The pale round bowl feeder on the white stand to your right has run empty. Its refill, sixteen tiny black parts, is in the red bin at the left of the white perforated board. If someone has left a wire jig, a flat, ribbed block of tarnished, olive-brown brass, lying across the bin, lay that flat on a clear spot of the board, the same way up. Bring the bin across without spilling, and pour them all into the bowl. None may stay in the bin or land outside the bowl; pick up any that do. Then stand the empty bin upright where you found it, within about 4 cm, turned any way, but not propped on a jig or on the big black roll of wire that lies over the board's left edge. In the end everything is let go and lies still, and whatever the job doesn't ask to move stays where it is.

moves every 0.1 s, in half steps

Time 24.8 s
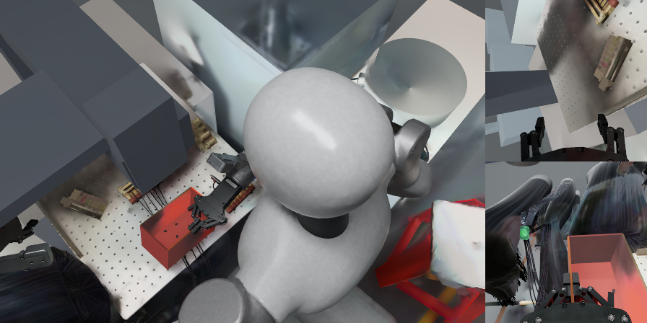C563 R472734320435514425425506566003e594741359 L378735333519552583510583446070e429692237

hold
hold
R500500506e504500498
R499496516497504503497e507498493
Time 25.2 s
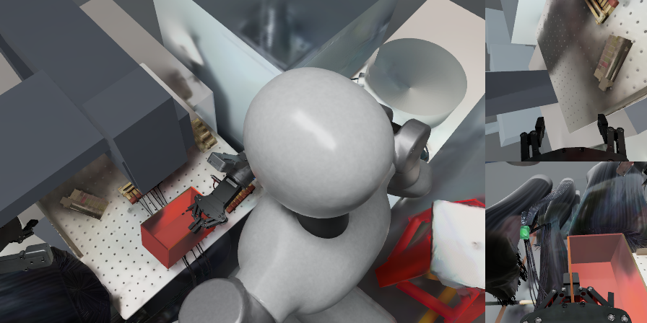C563 R472733320435514425425506566003e594741358 L378735333519552583510583446070e429692237

R497492530495510506497e512498484
R495490544492516506497e517498472
R496488561489522506497e520496467
R501488579488526508497e525494461
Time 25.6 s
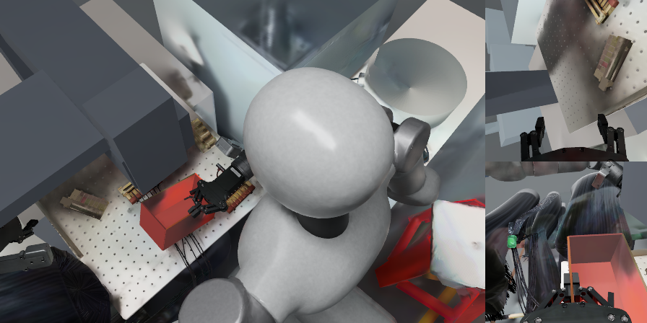C563 R472730331426505433433506574003e598740353 L378735333519552583510583446070e429692237

R509492594488530508497e529490453
R519496607489534506497e532486448
R534502620490538508497e534482442
R550506629493542507497e538476437
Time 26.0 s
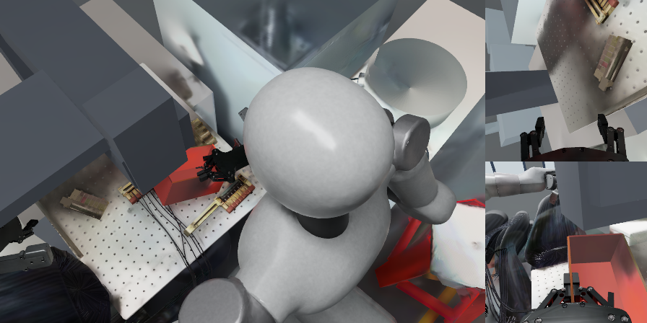C563 R477728353412496453453508588003e604736342 L378735333519552583510583446070e429692237

R568514636496546504497e540468436
R588518638500548503497e539462433
R610520638503550500497e538456432
R629518632508550497497e538450432
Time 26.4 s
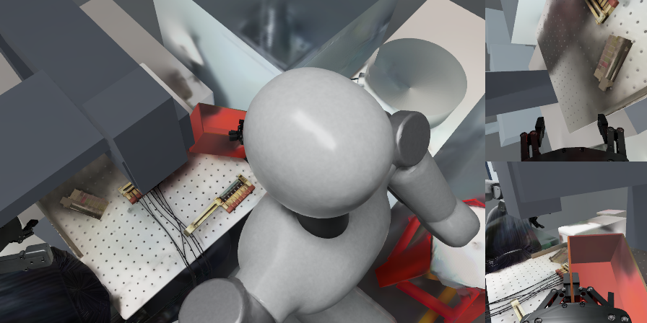C563 R496730382401493486486505599003e612728329 L378735333519552583510583446070e429692237

R647516624512550492497e537444433
R662508610516548488497e532438435
R671496594522546485497e530432438
R673484580525542482497e527428441
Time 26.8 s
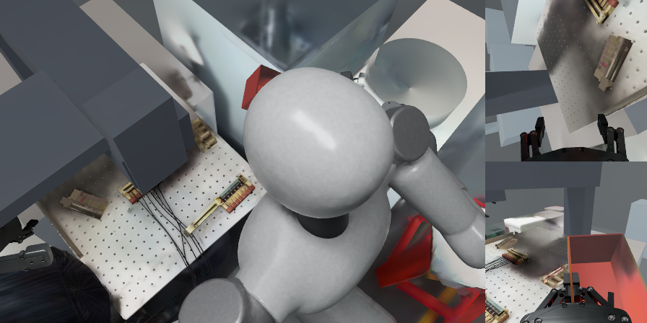C563 R529729404402498519519491598003e618716316 L378735333519552583510583446070e429692237

R673470563526538478497e520426445
R665456548530536473497e516424447
R654444536531532472497e512422451
R638432523531526472497e510424460
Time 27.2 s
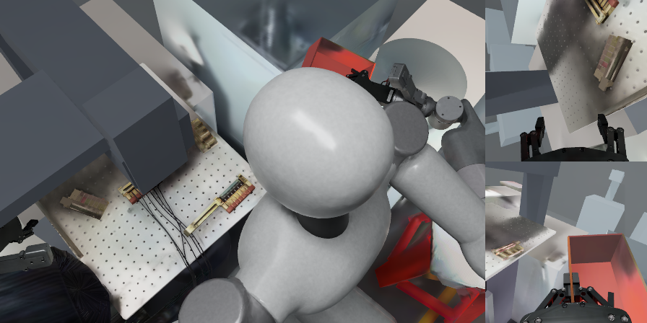C563 R561718413410507542537465586003e621701306 L378735333519552583510583446070e429692237

R620426514530520470497e505428464
R601424505527516470497e501432469
R581426501526512472497e497438473
R565432497523510472497e496444478
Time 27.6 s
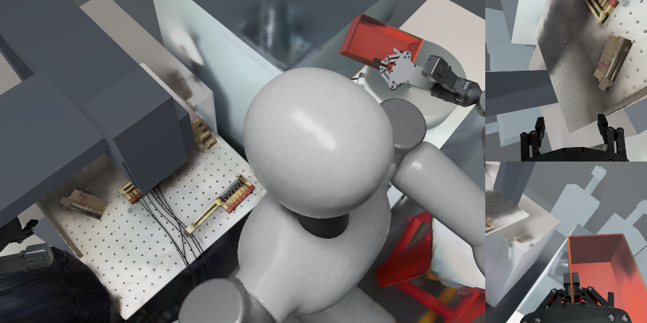C563 R579702414417515553536442573003e622688300 L378735333519552583510583446070e429692237

R549440496519506477497e495452482
R535450497515504481497e495462487
R524464498511504485497e495474490
R514478497507502493497e495484493
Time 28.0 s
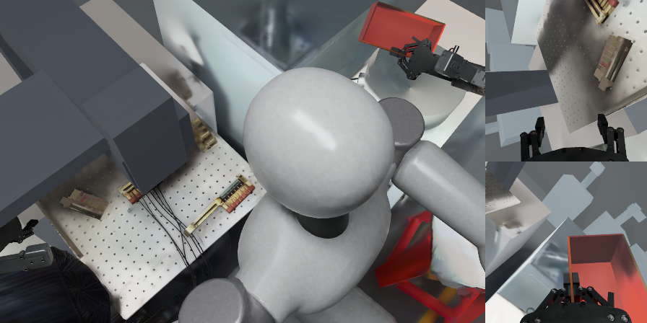C563 R585693413420519557531431566003e621681298 L378735333519552583510583446070e429692237

R507490498e497492497
R504498501
hold
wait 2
R503502503e499498499
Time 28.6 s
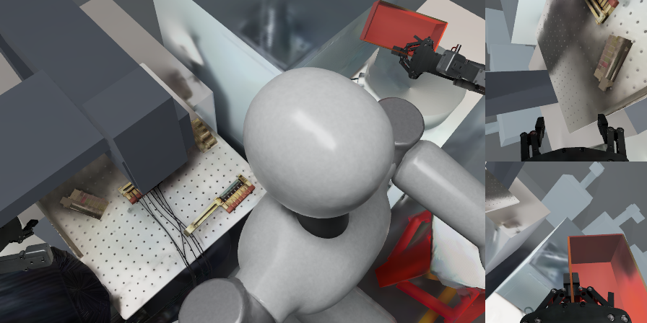C563 R586692413420519557530430565003e621681297 L378735333519552583510583446070e429692237

R504506504500502497497e499498499
R507516507498504493497e499500499
R510524509498506490497e499500499
R513530512497508489498e499500499
